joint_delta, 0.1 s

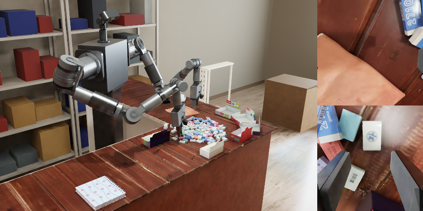R joints 154 -107 -128 -57 26 111 44, 465 -6 52, 10 1 -99, 1 -100 -1, 32. L joints -116 -88 105 -110 -13 135 -22, 454 411 79, 0 -2 -100, -1 -100 2, 80. Camera 934 -1681 858, -32 88 -34, 94 34 0

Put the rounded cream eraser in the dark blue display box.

R491500492506496488501498 L497498501501500502498500
